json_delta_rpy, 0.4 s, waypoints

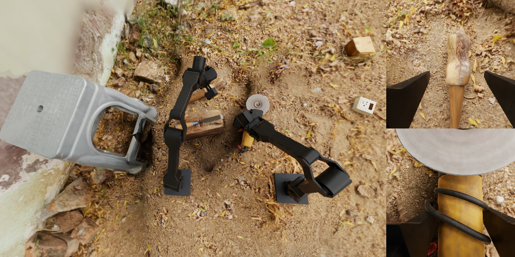R 330 -112 74, 44 -14 -89, -26 -96 2, 56. L 546 122 125, 37 -29 -88, -83 -53 -18, 86. Camera 98 76 909, 23 15 -96, 4 -99 -15

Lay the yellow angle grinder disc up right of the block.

{"right": {"position": {"x": -11.5, "y": -0.1, "z": -4.0}, "rotation": {"roll": -0.1, "pitch": 0.3, "yaw": 0.1}, "grip": 0.18}, "left": {"position": {"x": -0.1, "y": 0.3, "z": -0.2}, "rotation": {"roll": 0.0, "pitch": 0.1, "yaw": 0.1}}}
